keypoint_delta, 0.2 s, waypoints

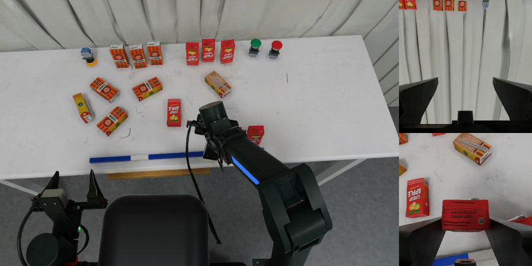R 44 800 380, -6 80 60, 98 17 -12, 46. L -308 675 177, -4 2 100, -100 4 -4, 84. Camera 927, 0 92 39, 100 0 0

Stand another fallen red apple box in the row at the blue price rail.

R495512482521508492488491507 L500500500
